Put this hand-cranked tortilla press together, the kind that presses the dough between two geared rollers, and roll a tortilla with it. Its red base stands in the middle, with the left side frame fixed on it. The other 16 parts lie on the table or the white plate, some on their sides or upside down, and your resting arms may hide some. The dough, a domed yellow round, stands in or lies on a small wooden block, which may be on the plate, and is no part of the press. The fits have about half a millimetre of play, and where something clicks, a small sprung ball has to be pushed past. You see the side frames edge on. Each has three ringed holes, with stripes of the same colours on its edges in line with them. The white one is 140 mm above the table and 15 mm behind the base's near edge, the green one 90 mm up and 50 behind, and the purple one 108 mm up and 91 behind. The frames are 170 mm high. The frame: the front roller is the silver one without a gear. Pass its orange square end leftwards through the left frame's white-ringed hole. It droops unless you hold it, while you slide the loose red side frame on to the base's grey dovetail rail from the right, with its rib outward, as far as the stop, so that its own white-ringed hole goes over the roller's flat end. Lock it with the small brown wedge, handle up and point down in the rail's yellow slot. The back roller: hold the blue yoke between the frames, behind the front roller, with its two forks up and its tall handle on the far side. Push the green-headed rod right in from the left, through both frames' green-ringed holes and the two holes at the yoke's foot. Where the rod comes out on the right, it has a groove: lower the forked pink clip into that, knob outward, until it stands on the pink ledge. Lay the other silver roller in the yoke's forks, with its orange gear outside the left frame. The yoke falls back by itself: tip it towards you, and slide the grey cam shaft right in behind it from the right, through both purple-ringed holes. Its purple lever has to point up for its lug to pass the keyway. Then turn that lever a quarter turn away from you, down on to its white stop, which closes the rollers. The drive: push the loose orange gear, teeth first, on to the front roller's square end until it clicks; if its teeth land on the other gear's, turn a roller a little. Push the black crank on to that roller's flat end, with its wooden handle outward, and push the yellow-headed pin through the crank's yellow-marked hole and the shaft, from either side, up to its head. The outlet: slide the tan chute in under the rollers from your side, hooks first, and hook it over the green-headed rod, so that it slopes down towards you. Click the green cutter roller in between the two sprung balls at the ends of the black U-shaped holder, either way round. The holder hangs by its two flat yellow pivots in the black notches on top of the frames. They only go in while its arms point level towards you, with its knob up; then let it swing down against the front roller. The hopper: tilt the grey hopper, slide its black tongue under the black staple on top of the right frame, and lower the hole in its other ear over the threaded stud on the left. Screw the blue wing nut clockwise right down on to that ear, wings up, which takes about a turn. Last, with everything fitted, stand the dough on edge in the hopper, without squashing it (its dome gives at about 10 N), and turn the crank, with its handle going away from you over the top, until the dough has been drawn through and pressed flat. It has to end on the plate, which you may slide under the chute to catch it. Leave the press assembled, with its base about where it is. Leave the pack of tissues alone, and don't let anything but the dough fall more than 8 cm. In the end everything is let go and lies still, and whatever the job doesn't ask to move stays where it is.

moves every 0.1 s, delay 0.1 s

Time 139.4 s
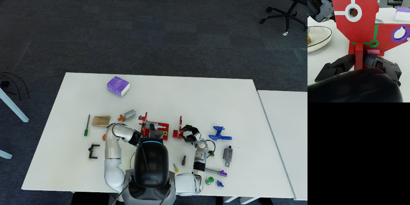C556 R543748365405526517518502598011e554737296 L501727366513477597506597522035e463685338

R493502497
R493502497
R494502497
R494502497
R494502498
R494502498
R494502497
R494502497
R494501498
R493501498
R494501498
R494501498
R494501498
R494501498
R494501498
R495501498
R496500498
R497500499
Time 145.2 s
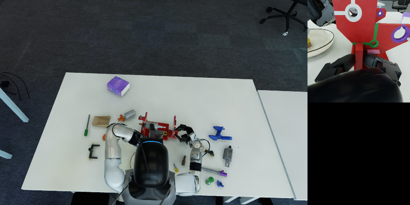C556 R535748365404524513513499599011e552739296 L501727366513477597506597522035e463685338

R497501501
R497500501
R496500501
R497500500
R498500500
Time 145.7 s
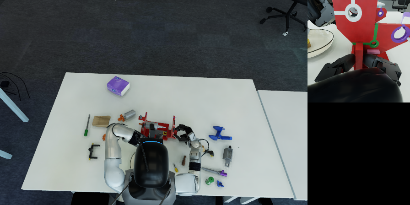C556 R534748365404524513513499599011e551739296 L501727366513477597505597522035e463685338

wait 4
R497500500
R494500501
R493500501
R492500501
R492500501
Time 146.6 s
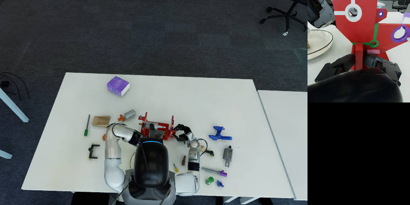C556 R531748365404524513513499599011e550739296 L501727366513477597505597522035e463685338

R492500501
R495500501
R497500501
hold
hold
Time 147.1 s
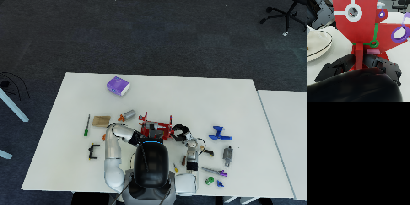C556 R530748366404524513513499599011e549739296 L501727366513477597505597522035e463685338

hold
R496500500
R494501501
R493500501
R493501501
R492501501
R493501501
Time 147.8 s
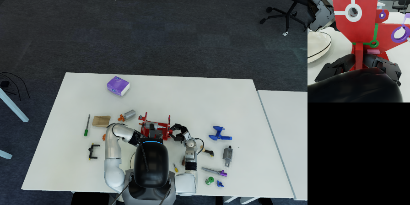C556 R526748366404524513513499599011e548740296 L501727366513477597505597522035e463685338

R495501500
R498501500
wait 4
L499500500
hold
hold
R499501500
R498500500
R496500500
R496500500 L499500500
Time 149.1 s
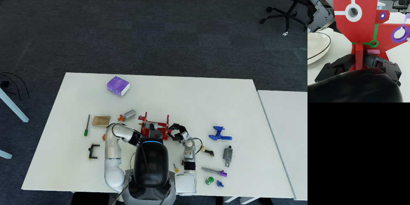C556 R525748366404524513513499599011e547740297 L501727366513478597506597522035e463684338

R496501500 Le503494499
R497501500 L500500500e504493499
R496501500
R496500500
R496500500
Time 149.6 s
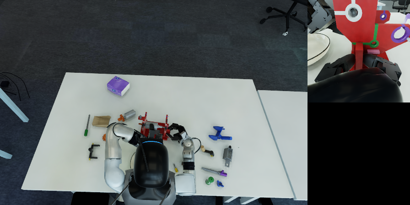C556 R524748367404524513513499599011e546740297 L501727366513478597506597522035e463683338

R497501500
R498501500
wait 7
R497500500
R495500501 L499500500
R493500501
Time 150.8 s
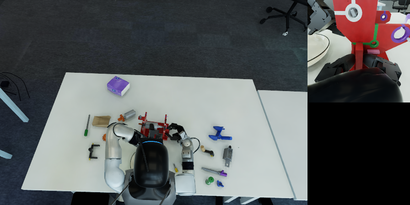C556 R522748367404524513513499599011e545740297 L501727366513478597505597522035e464683338

R493500501
R494500501
R496500500
R497500500
R497500500
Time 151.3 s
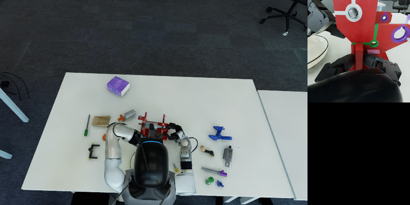C556 R520748367404524513513499599011e544741298 L501727366513478597506597522035e463683338

R497500500
R497500500 L500500500
R497500500 Le503495499
R496500500 L500501501e504495499
R497500500 L501501500
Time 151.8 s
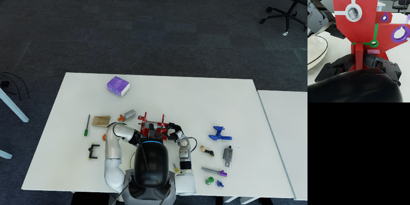C556 R519748367404524513513499599011e544741298 L501727366513477597505597522035e464682338

R498500500
hold
L501500499
hold
hold
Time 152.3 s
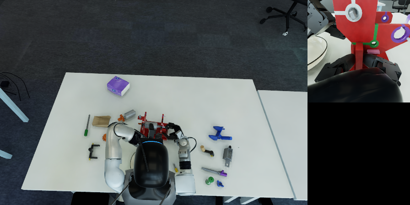C556 R518748368404524513513499599011e544741298 L501727366513477596505597522035e464682338

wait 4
R501500500 L500500500
R503500500 L499500501
R502500500
hold
R501501500
R500501500 L499500500
R499501500
R498501500
R497501500 L499500501
R497501500
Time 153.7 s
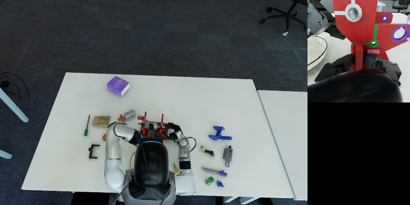C556 R518748368404524513513499599011e543741298 L500727366513478597505597522035e464682338

R497500501
R497500501 L499501501
hold
Le503496499
L499501500e503495499
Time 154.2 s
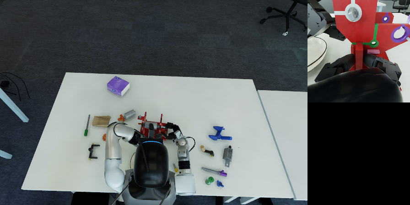C556 R517748368404524513513499599011e543741298 L500727366513478597505597522035e464681338

hold
hold
L499500500
hold
hold
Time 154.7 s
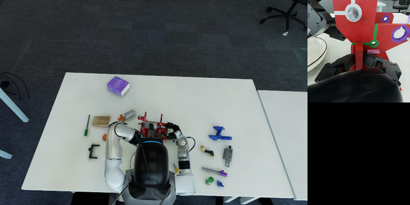C556 R516748368404524513513499599011e543741298 L500727366513477596506597522035e465680337

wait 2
L499500500500499500527
L500500500500499500527
L500500500500500500523
L503499500500501498515
L503499500500501498510
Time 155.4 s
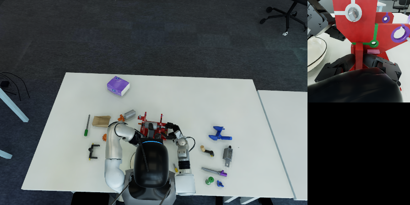C556 R516748368404524513513499599011e543741298 L499728367512478597504598522048e465680337

L504499500500501498508
L504499499500501499507
L504500499500501499506
L504499499500501498505
L504499500500502498505
L504499500500502498505
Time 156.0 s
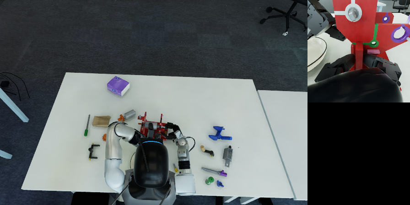C556 R516748368404524513513499599011e543741298 L499728367512478597504598522051e465680337

L505500499500502499505
L505499499501502499505
L505499499501502498505
L504498500501501498505
L504498500501501498505
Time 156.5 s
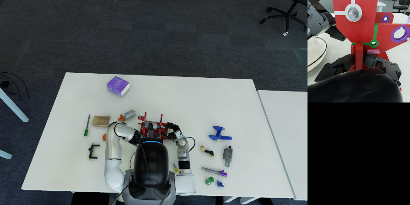C556 R516748368404524513513499599011e543741298 L499728367512478597504598521052e464680337

L505499499500502498505
L505499499500502498505
L505499499500501498505
L505499499501502498505
L505499500501502499505
L505499500500502499505
L504500495500501498505
L503501491
L502502485
L503504480
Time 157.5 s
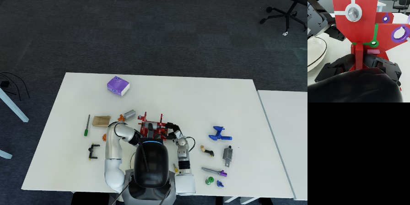C556 R516748368404524513513499599011e543741298 L498728364511477597504597523052e465681338

L503504479
L503504481
L503502485
L504502488
L504502489
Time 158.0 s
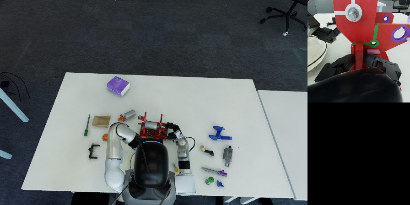C556 R516748368404524513513499599011e543741298 L498729358511477597504597523052e466683338

L504502491
R498500500 L504501494
R496500500 L504500496
R494500501 L504500497
R493500501 L504500497
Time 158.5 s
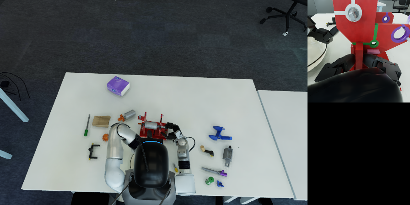C556 R516748368404524513513499599011e543741298 L498730357511477597504597523052e466684338

R495500501 L504500498
R497500500 L504500498
L504500498
L504500498
L505500498
L505500498
L504500498
L504500498
L504500498
L504500498
L504500498
L504500498
L504500498
R499500500500500500527 L504500498
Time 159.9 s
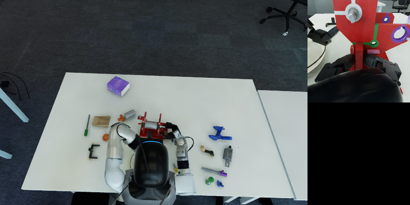C556 R515748368404524513513499599011e542741299 L498730357511477597504597523052e466684338

R500500500500500500527 L504500498
R500500500500500500520 L503500499
R500498500501499500513
R500498500501500500510
R500498500501500500508
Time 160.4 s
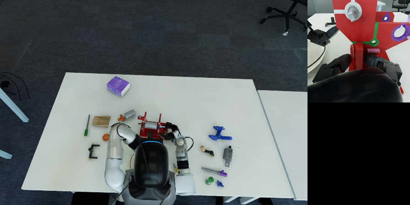C556 R515748368404525513514500599025e542741299 L498730356512478597505597522052e467684338

R500498500501499500507
R500498500501499500506
R500498500501499500506
R500498500501499500506
R500498500501499500505
R500498500501499500505
R500498500501499500505
R500498500501500501505
R500498500501500501505
R499498500501500501505
R499498500501499500505
R499499500501499500505
R499498500501499501505
R499498500500500501505
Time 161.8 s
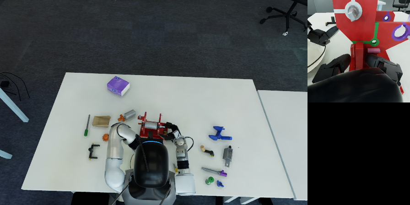C556 R515748368404525513513499599027e542741299 L499730356512478597505597522052e466684338

R499498500500500501505
R506497500500500500505 L502498496498499493488
R513495499500500501505 L504495492496497485488
R526491498501500501505 L505492491496494479492
R536489497501501501505 L505490492496493477500
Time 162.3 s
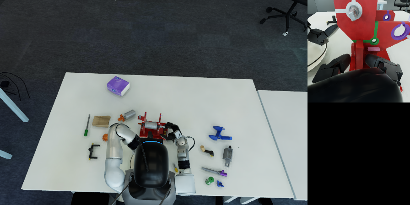C556 R518747368404526512512500599027e544740299 L499729354506480598518597519046e465685338

R528491497501501501505 L503492495497495484500
R518493497503498495514 L502491496497495485500
R513495498507496487513 L503489496497494482500
R515497499509494481512 L501487497496491479500
R513499499509493479508 L500486497497491478500
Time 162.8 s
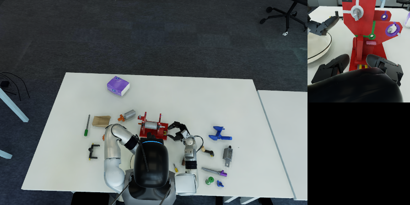C556 R528745366408539508505491599035e551738298 L500725352489488599543589516045e460687338

R511501498509493479507 L499485498497490478500
R511502499509493479506 L497485499497489478500
R509502498510492480505 L496484501497489478500
R510505498510492480505 L495485502497488478500
R510506497510491480505 L494485503498488478500
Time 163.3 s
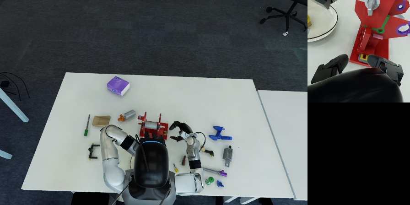C556 R530746365422562503489481597036e557735297 L498721353471498596563575521045e455689338

R510508496510491479505 L493485503498487478500
R510509494509491480500 L491485504498487479500
R510509492509491480500 L491485504498487479500e487509496
R510507490510491481500 L490486505498487479500e487509496
R510506488511491481500 L489486506498486479500
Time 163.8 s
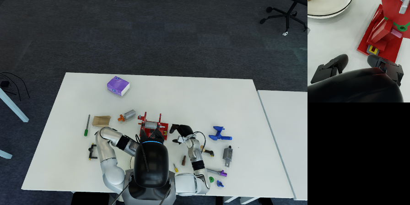C556 R533750361444583501466476591037e562732294 L494716354453514587577555532045e449692336

R509504485511489481500 L488485507499486479500
R509503484511489481500 L488487507498486480500
R510501481512489482500 L486489507498486480500
R510499479512488482500 L486489507499486480500
R511497475512488482500 L484490508498485480500
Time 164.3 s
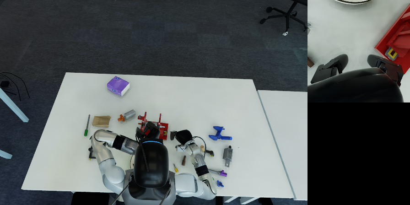C556 R535754352468595504443478579037e567728287 L487713357441533574580535548045e444694334

R512494475513488483500 L485489508499485480500
R513492473514488483500 L484491509499484480500
R513489473514487483500 L483492509498484480500
R513488472515487484500 L482493509499484480500
R513487472515487484500 L482493509499484480500
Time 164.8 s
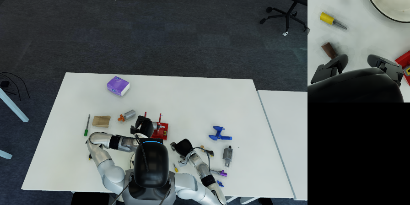C556 R539753337490599514423484562037e571720274 L480710361438552558574515566045e440696332

R513487474515487484500 L482495509499485480500
R513486476516486484500 L482494510499485480500
R512489480516486484500 L481495510499484480500
R512491482516486484500 L481496510499484480500
R511497489516486484500 L480497510500484480500
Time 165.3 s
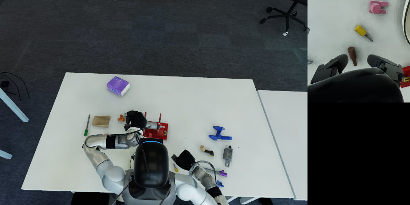C556 R542750325507594533410492542037e571710262 L472710365443571542558499581045e436698329

R510502493516486484500 L479498510500484481500
R507503497511491489500 L480498510500485482500
R506503497504497494500 L482498509501487484500
R505502498 L485498508501489486500
R505501498 L488498506501491489500
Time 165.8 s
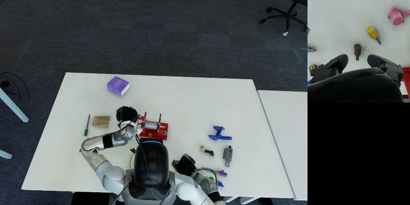C556 R544750324514587547404500529037e568709257 L464711368453584529537489592045e433699326

R505501498 L490498505501493491500
R505501498 L491499504501494493500
R504501499 L492499504501494493500
R504501499 L492498504501494493500
R504501499 L492498504501494494500
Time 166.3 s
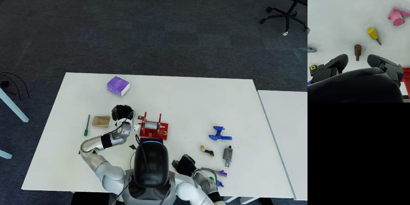C556 R544750323514587547404500529037e568709257 L460712370460589524526486596045e432700325

R504501499 L494498503501496496500
R504501499 L496497502501498498500
R504500499 L498497501
R504500499 L499497500
R503500500 L499497500
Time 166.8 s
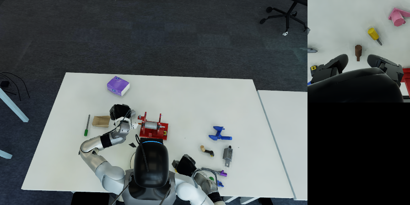C556 R544750323515587547404501529037e568709257 L459712371462589523523485596045e432701325

R502500500 L499497500
L499497500
L500497500
L500497500
L500497500
L500497501
L500497500
L500497500
L500497500
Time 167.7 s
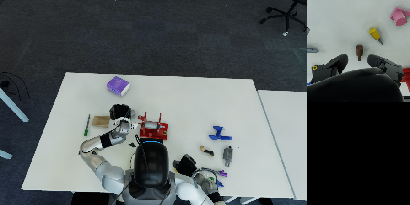C556 R545750323516587546405501530037e568708257 L459712371462590523523485596045e432701325

L500497500
L491500504501494493500
L482504507501488488500
L475508509501484484500
L473509509501482483500
L472510509502482483500
L471511508502481484500
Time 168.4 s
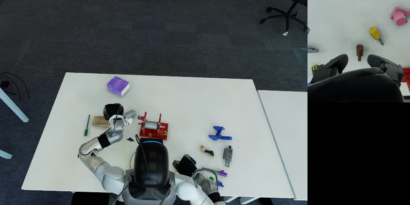C556 R545750323516587546405501530037e568708257 L449716374478596516495482598045e430704322

L471514507502481484500
L470515507502480485500
L469517505501480485500
L468518504501480486500
L467520502502479487500
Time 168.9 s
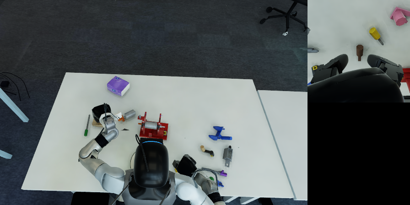C556 R545750323515587546405501530037e568708257 L437723376494599513466486593045e430708320

L467522501502479488500
L466523499502478489500
L466524497502478490500
L477516498501485494500
L476516496502485495500
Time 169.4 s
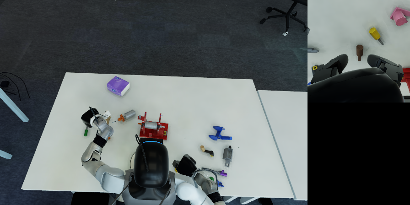C556 R545750323515587546405501530037e568708257 L424733376505599515437492577045e432714319

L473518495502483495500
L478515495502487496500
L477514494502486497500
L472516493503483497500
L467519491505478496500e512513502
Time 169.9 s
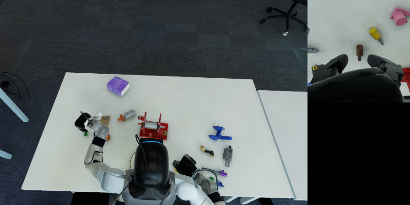C556 R545750323515587546405501530037e568708257 L413741373509597521418495557045e434718319

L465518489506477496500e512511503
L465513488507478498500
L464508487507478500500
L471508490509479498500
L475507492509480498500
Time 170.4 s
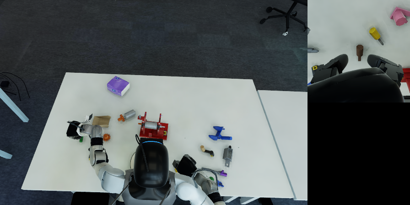C556 R545750323515587546405501530037e568708257 L400747369505594533404496528045e438720320

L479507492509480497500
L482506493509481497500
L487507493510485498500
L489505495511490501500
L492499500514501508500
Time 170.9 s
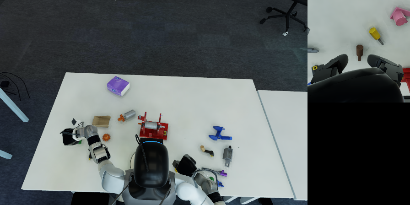C556 R545750323515587546405501530037e568708257 L393752364501589546400501499045e440721321

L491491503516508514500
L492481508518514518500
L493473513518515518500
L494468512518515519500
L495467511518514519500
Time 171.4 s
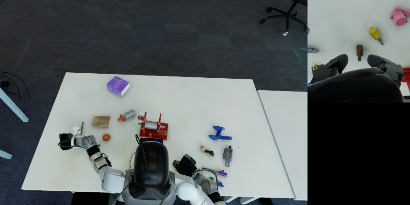C556 R545750323515587546405501530037e568708257 L388750363492575565402483509045e440729312

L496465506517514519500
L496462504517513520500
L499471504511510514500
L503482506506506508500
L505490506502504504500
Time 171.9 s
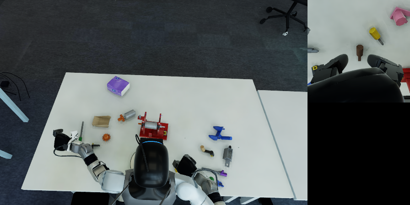C556 R545750323515587546405501530037e568708257 L385740363488560579409462515045e440732306

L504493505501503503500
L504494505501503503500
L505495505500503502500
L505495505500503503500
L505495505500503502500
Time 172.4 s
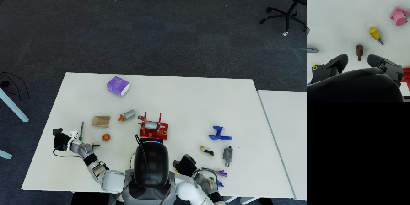C556 R545750323515587546405501530037e568708257 L385740363488559580409462514045e440732306

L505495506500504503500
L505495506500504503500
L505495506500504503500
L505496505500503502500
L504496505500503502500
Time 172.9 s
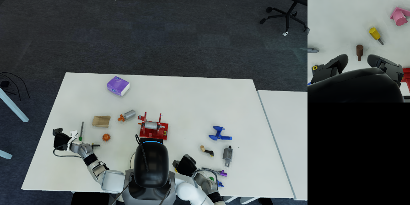C556 R545750323515587546405501530037e568708257 L385739363488559580409461515045e440732306

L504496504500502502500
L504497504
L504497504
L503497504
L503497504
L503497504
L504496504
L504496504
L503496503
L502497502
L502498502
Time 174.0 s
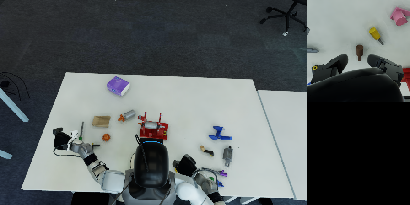C556 R545750323515587546405501530037e568708257 L386739364488559580409461516045e440732306

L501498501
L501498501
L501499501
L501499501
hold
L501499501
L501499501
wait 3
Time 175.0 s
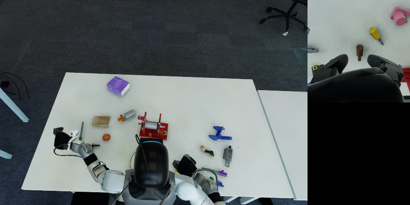C556 R545750323515587546405501530037e568710258 L386739364488559580410460516045e440732306

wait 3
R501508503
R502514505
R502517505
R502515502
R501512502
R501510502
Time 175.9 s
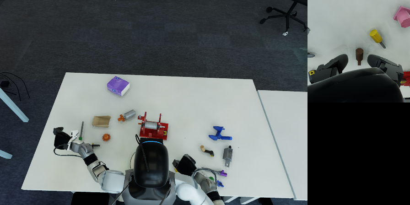C556 R545755325515587546405500531037e568713259 L386739364488559580410460516045e440732305

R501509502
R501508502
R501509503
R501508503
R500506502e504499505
